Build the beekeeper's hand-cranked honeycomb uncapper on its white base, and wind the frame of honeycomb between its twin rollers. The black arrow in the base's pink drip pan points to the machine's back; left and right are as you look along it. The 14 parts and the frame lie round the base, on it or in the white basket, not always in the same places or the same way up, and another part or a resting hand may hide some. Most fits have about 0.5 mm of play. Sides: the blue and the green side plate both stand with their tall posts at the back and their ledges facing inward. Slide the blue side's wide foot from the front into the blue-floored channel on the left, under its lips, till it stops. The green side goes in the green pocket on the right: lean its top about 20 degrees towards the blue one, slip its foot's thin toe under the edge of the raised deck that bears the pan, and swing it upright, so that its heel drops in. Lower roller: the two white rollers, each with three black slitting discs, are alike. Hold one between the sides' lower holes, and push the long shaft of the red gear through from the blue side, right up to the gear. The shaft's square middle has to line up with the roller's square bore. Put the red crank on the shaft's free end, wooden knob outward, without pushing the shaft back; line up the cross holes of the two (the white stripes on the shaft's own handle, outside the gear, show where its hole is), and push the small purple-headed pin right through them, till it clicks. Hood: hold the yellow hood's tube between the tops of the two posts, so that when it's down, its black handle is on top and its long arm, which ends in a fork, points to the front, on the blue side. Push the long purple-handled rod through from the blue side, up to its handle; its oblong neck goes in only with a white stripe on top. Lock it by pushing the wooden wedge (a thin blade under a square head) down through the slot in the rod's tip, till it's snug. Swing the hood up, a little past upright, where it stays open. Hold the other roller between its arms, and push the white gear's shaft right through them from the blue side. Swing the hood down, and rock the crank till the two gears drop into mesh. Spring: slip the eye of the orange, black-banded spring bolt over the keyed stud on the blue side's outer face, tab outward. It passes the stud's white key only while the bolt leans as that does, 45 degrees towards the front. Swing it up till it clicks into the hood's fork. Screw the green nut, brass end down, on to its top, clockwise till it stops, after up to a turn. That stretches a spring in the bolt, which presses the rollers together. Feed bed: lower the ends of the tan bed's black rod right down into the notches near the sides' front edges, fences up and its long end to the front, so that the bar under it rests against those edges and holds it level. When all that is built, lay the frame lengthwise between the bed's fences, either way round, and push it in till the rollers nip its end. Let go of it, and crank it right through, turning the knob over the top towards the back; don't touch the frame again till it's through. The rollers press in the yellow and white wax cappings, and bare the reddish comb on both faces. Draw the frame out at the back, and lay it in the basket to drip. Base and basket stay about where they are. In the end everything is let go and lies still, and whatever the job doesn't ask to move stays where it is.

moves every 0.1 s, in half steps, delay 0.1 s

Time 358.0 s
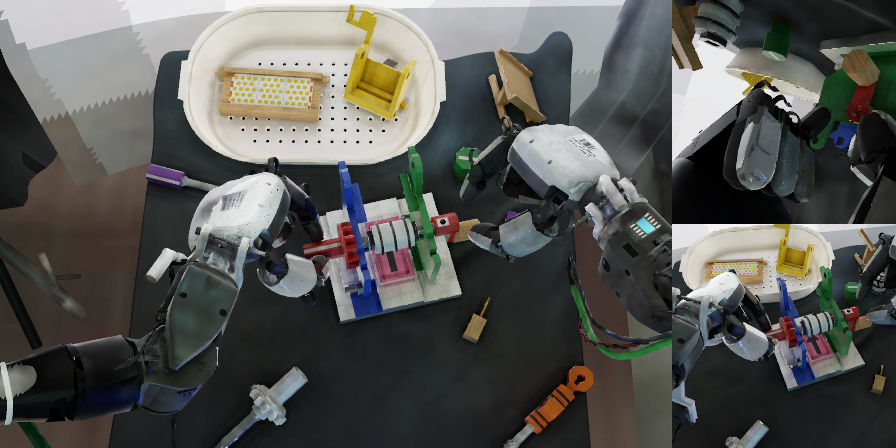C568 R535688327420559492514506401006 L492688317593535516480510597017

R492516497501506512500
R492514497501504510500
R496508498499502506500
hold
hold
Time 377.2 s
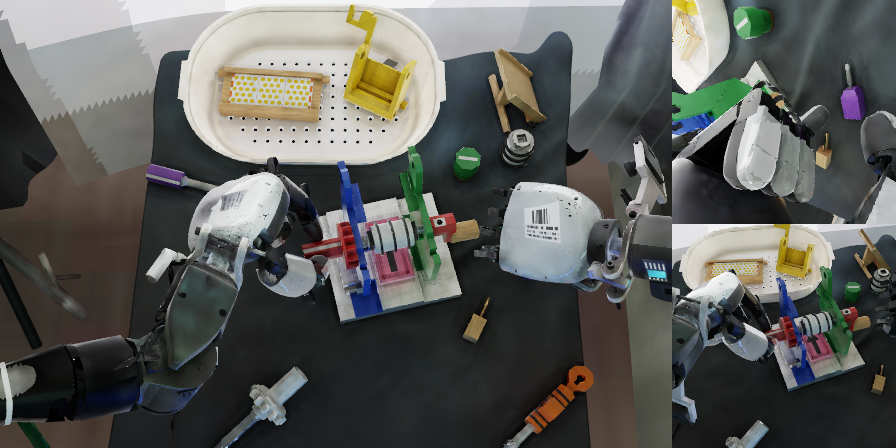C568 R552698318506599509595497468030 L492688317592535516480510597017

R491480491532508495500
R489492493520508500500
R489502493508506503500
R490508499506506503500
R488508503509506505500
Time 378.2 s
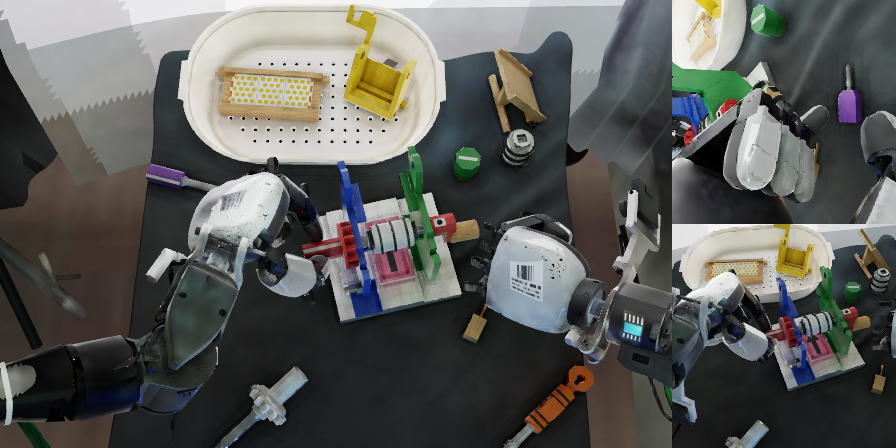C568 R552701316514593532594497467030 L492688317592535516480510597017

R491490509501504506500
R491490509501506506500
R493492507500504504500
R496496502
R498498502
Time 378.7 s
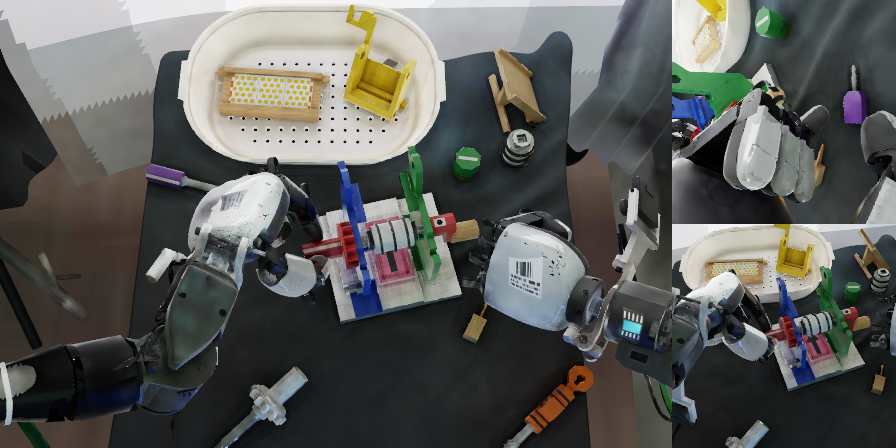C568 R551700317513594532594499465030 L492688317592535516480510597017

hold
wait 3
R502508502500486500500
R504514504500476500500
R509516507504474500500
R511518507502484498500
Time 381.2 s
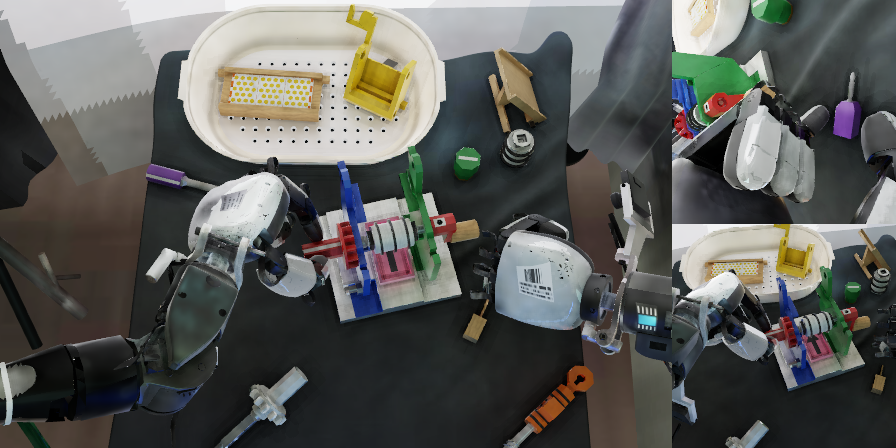C568 R552706318505594535598502482031 L492688317592535516480510597017

R502502502500500500468
R500502500500500500481
R500500500500500500489
R498500500500500500489
R500500500500500500489
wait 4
R498480500
R498460498
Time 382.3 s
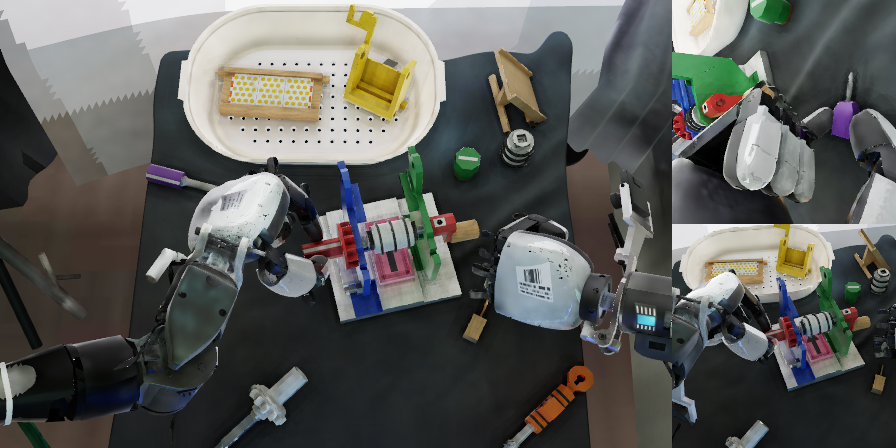C568 R552706318506594534598501481015 L492688317592535516480510597017

R502448502
R504444504
R506464503
R506482503
R504496500
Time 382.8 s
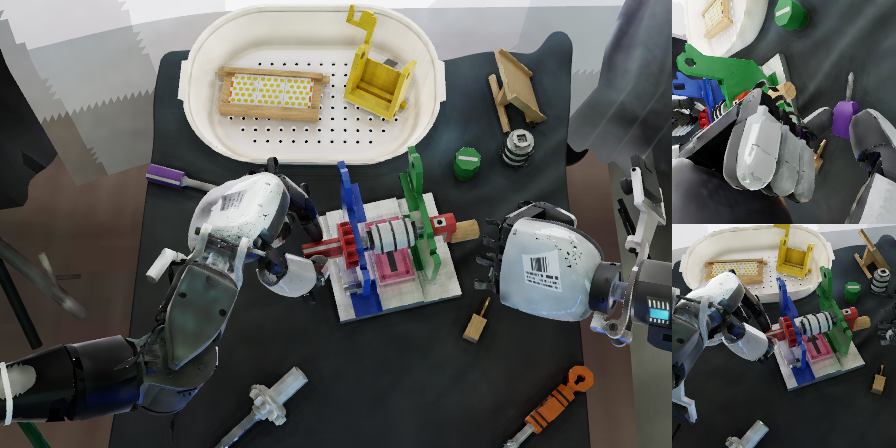C568 R552697318506594535598501481015 L492688317592535516480510597017

hold
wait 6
R488490505487510513490
R477480509475520527490
R468464518466528538490
R466460520460532540490
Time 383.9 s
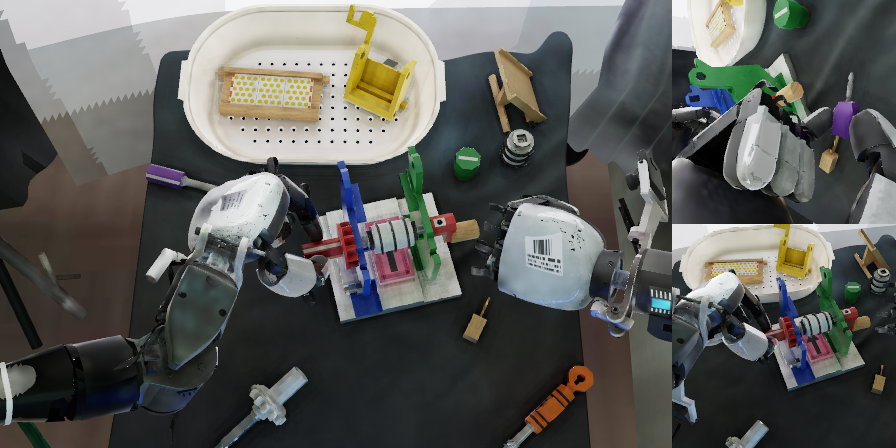C568 R548694318494598517594511468015 L492688317592535516480510597017

R464456522458534545490
R462456520457536547490
R460456520455538547490
R460456518455538545490
R458458517455538547490
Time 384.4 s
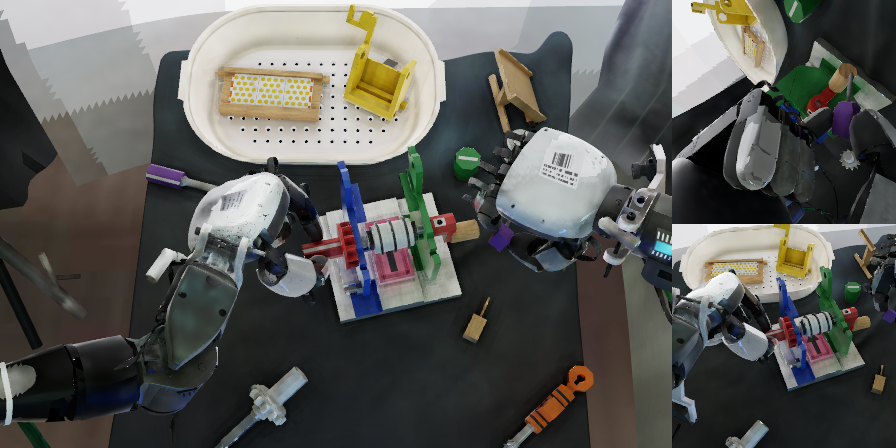C568 R539683321455588485570525433015 L492688317592535516480510597017

R455458513453536547490
R457460511453534545490
R459462512454534543490
R465468510460530538490
R466472506465526534490
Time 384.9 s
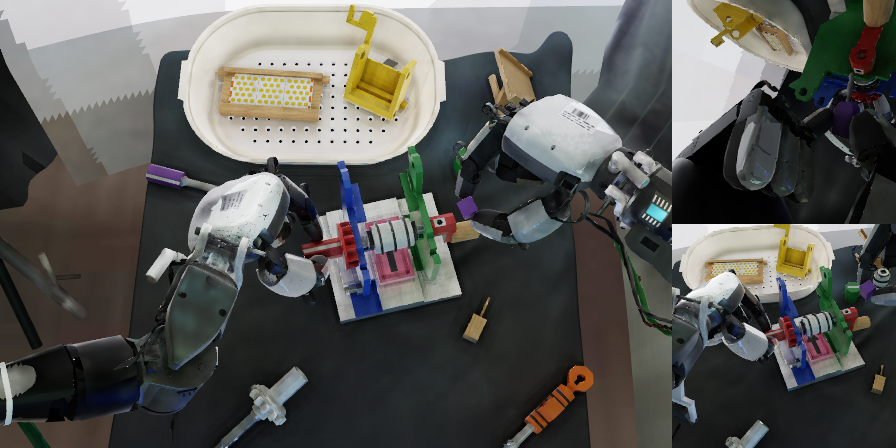C568 R530673325420555476537513408015 L492688317592535516480510597017

R472482503471520527490
R476490501474516523490
R486512503483512514490
R492528505491508509490
R496524502494502505490
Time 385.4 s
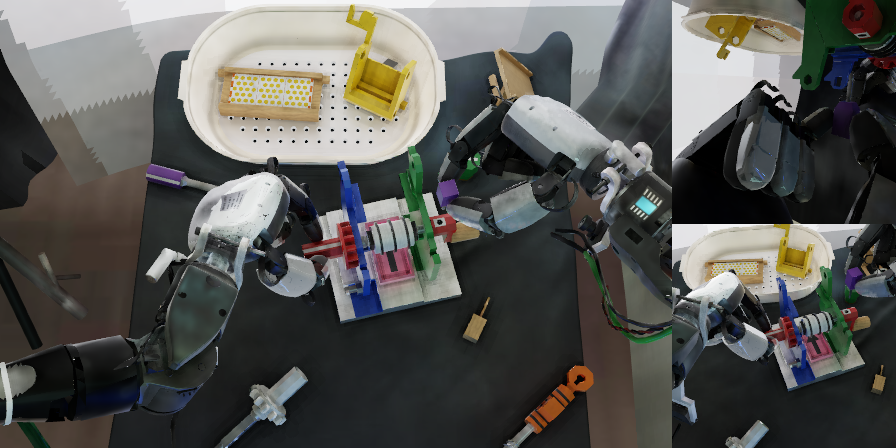C568 R526672326409536480522501403015 L492688317592535516480510597017

R498512500
hold
hold
hold
hold
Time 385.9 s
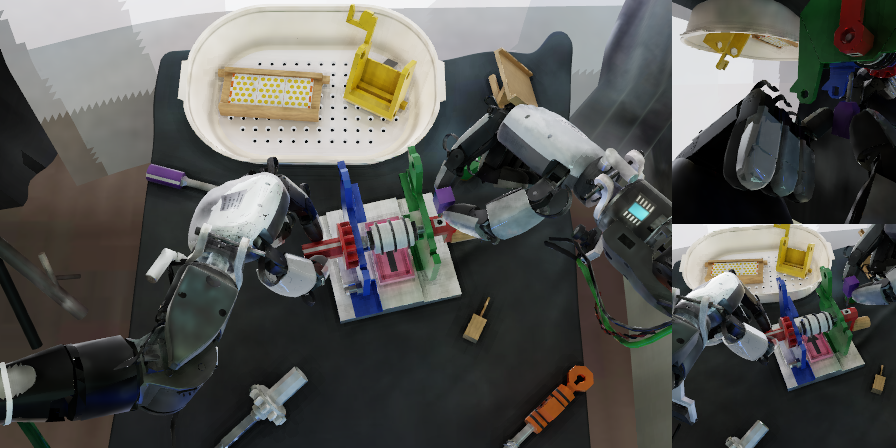C568 R526674326409535479522500403015 L492688317592535516480510597017

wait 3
R498506498
R498512496
R497516492
R499514492
R500508496
R500504498
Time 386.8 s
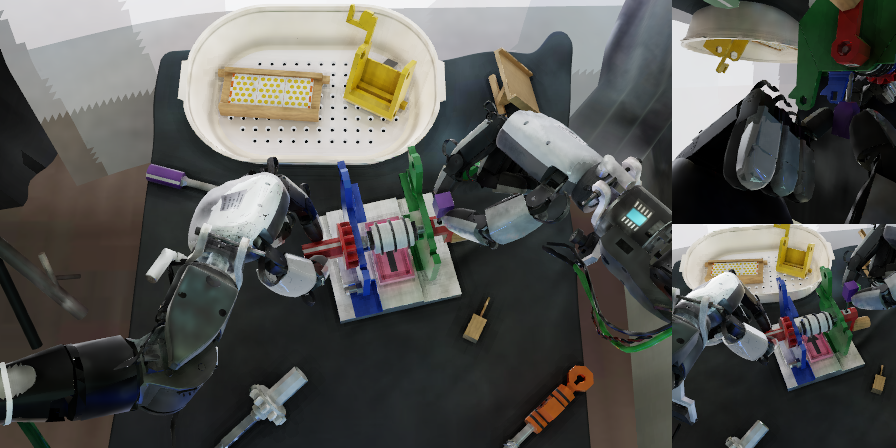C568 R526676325409535479522501403015 L492688317592535516480510597017

hold
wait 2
R502498500502502498490
R504496502
R502494502
R504496502
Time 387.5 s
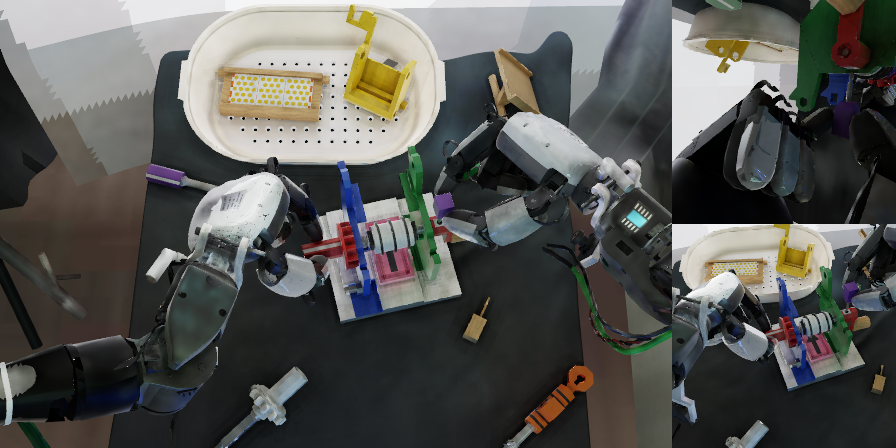C568 R526676325409536480522501402014 L492688317592535516480510597017

hold
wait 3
R500506502
R500512502
R498512500
R498512500
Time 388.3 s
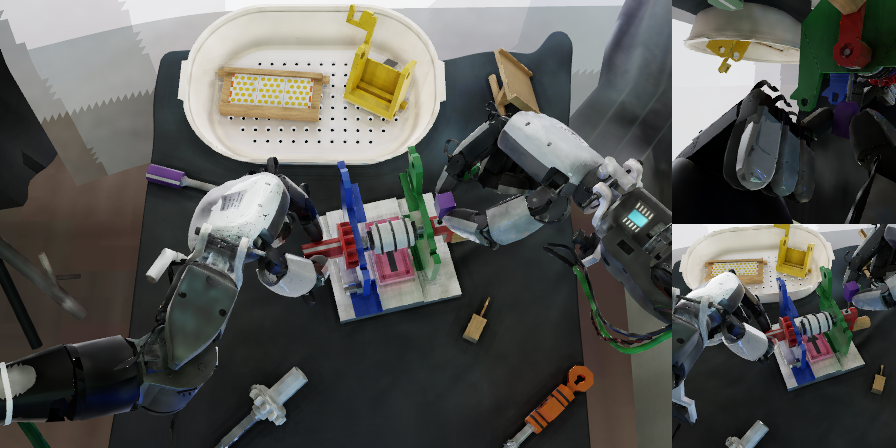C568 R526677325409536480522501402014 L492688317592535516480510597017

R498510500
R500512500
R500512500
R498512500
R500514498
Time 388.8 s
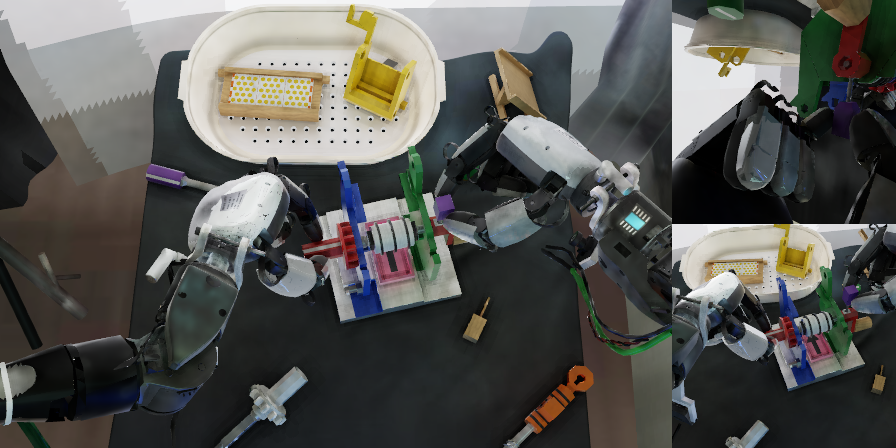C568 R526679326408535480522502402014 L492688317592535516480510597017

R500518498
R500522498
R498524498
R500500500500500500490
hold
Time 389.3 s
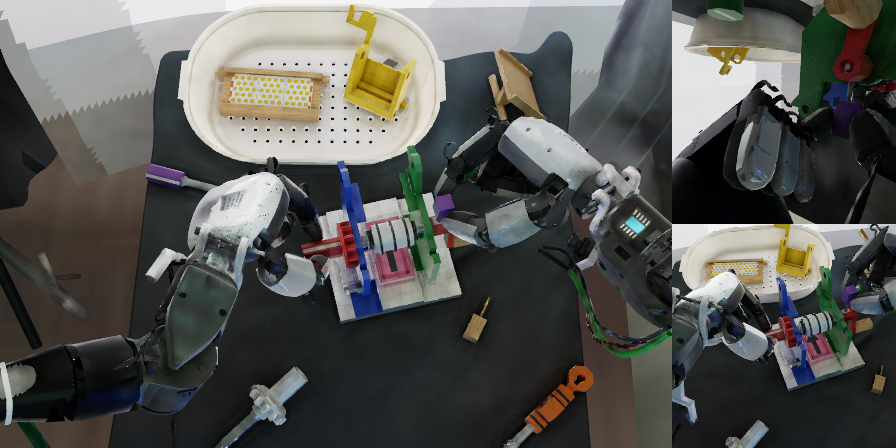C568 R526679326407533481521503402014 L492688317592535516480510597017

hold
R502504500
R502506500
R500504500
hold
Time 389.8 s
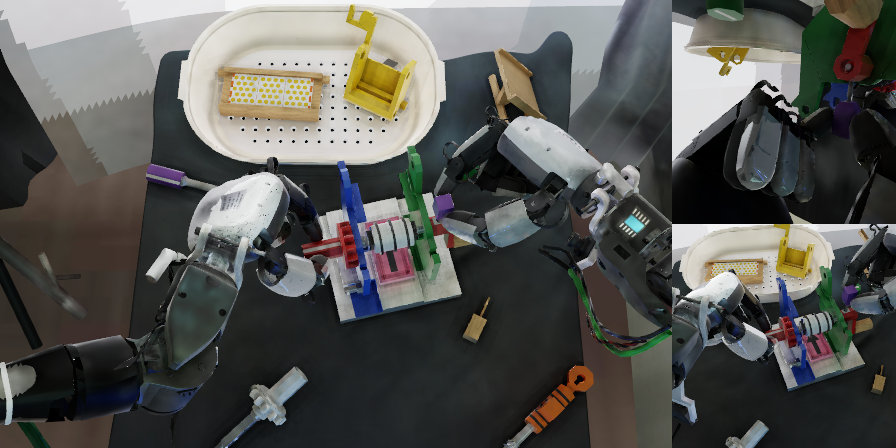C568 R526679326408533481521503402014 L492688317592535516480510597017

R498496496
R497490492497498494490
R499492494
R500494498
R500496500
hold
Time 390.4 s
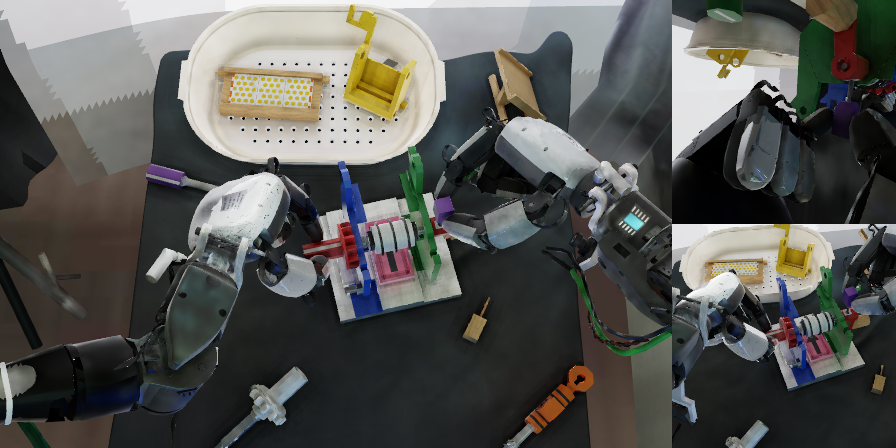C568 R526679325409537480522501402014 L492688317593535516480510597017

hold
R498496500
R500496500
hold
hold
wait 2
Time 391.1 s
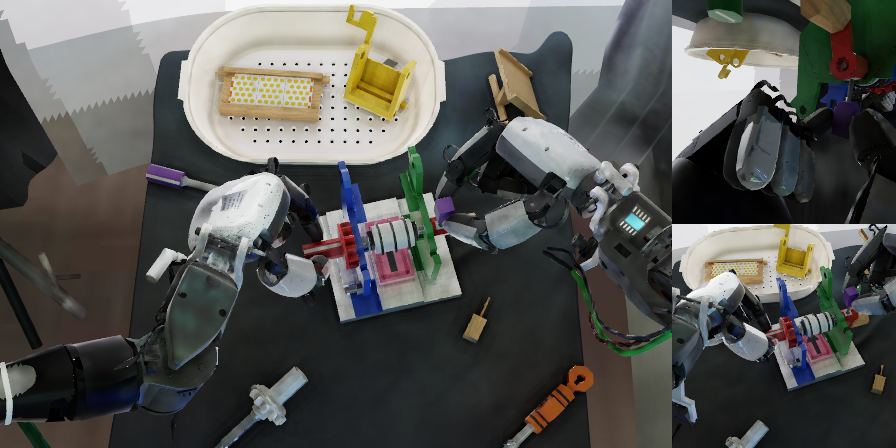C568 R526679325409537480522501402014 L492688317593535516480510597017

R498498502500500504490
R498498502503500506490
hold
hold
hold
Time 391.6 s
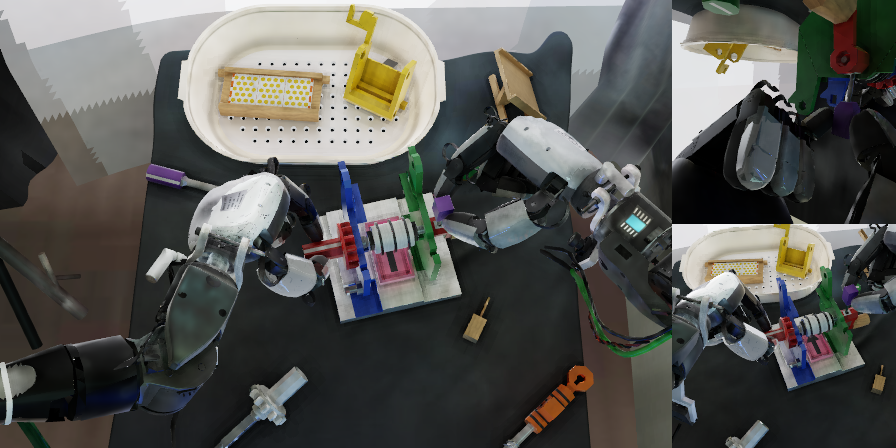C568 R526678325408534480522503403014 L492688317592535516480510597017

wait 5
R500504500
R500508500
R500512500
R500512500
R500516498
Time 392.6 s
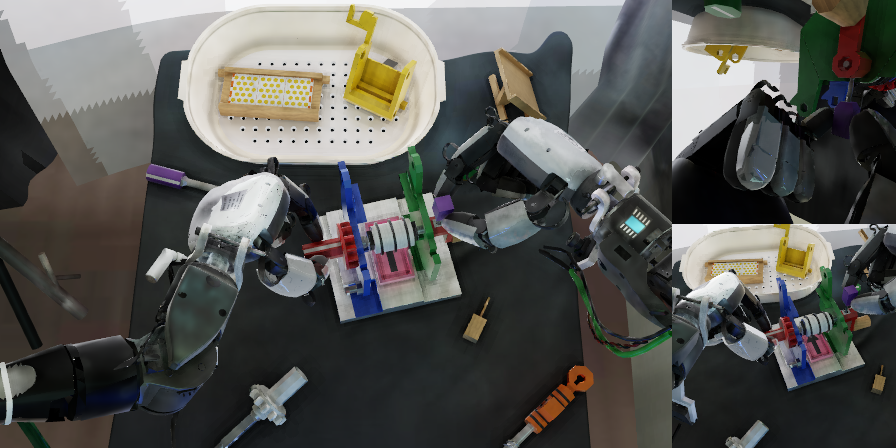C568 R526679326408533481522503402014 L492688317592535516480510597017

R498518498
R498518498
R500500500500500500490
hold
hold
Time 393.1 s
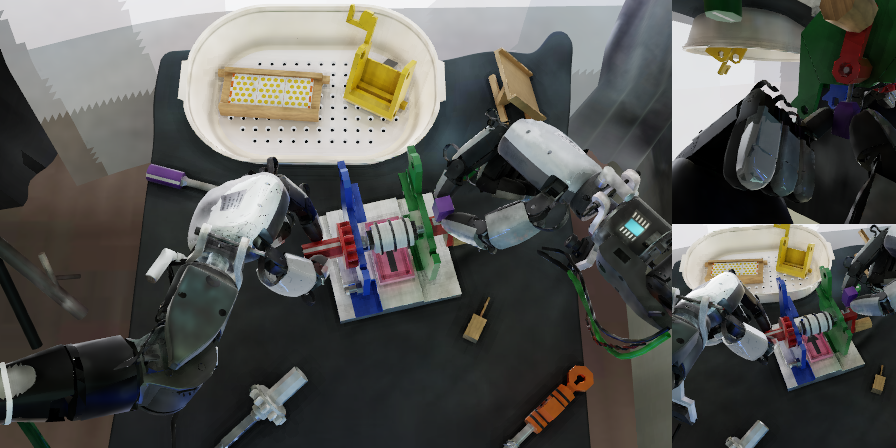C568 R526679326407532481522504402014 L492688317592535516480510597017

R502504500
R502496496
R503486492499500494490
R503488494
R504490496
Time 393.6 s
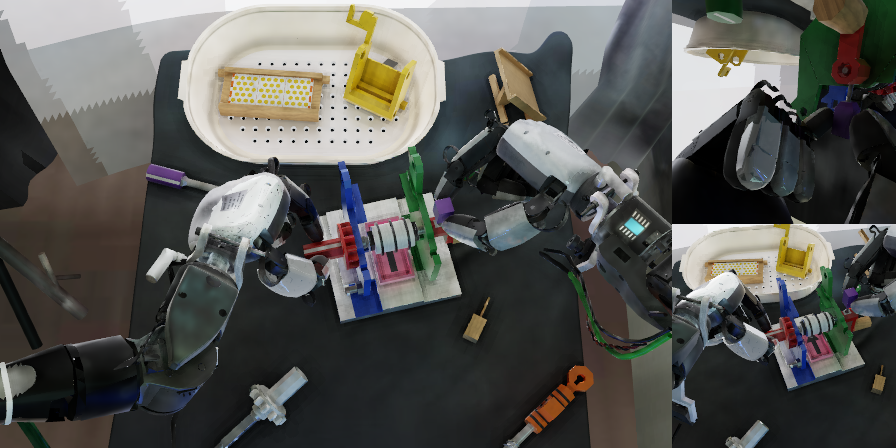C568 R526679325409536481522503402014 L492688317593535515480510597017

R502492500
R502494500
R502494500
R502494500
R500496500
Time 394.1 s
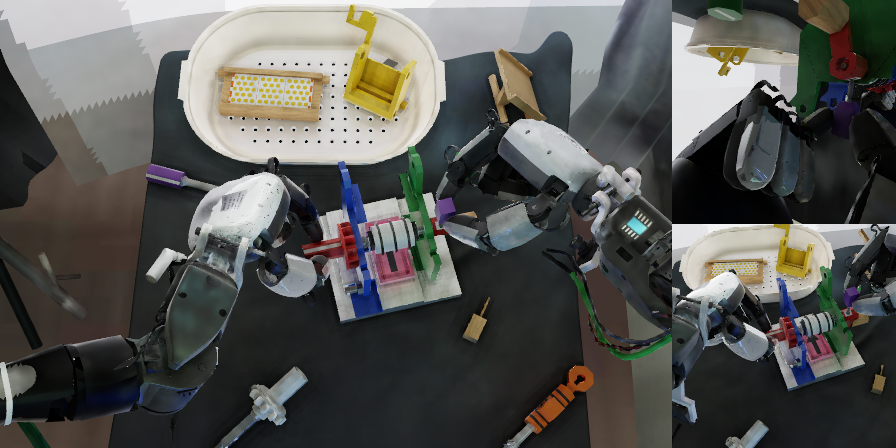C568 R527679325408535481522503402014 L492688317593535516480510597017

hold
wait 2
R498498502
R496498504
R498498502
R498498502
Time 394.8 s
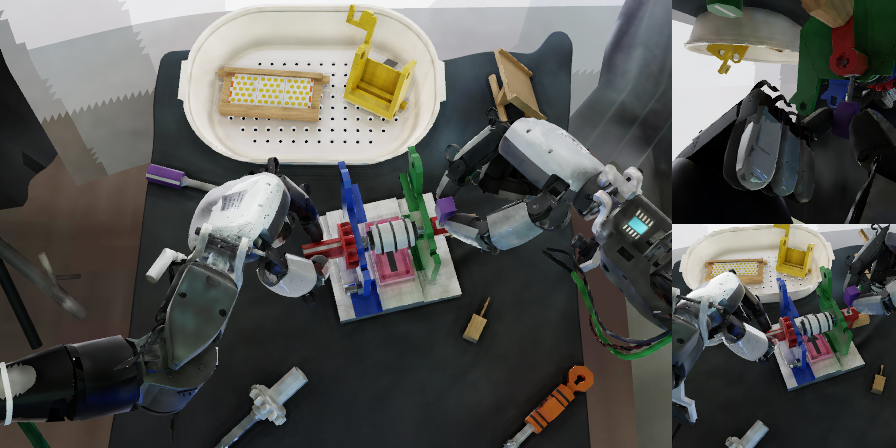C568 R526678325408535481522503402014 L492688317593535516480510597017

hold
hold
R500506500
R500512500498500502490
R500514500
R500516500500500500490
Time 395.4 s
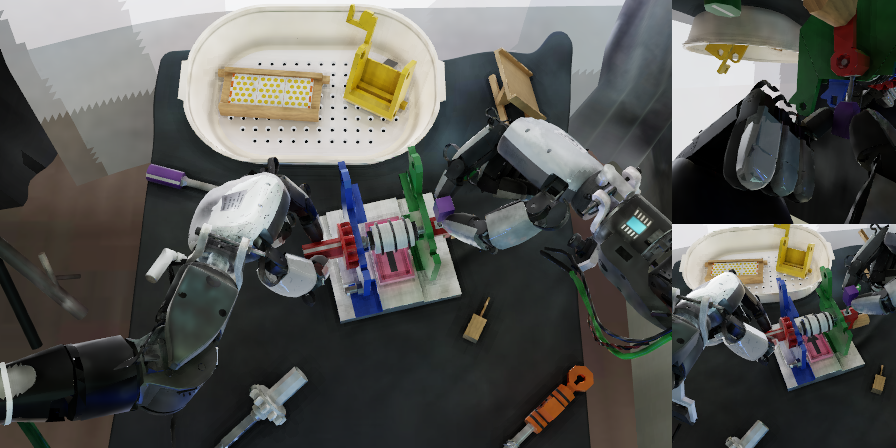C568 R526679325408534481522503402014 L492688317592535516480510597017

R500516500
R500520500
R500520498
R500518498
R500518498
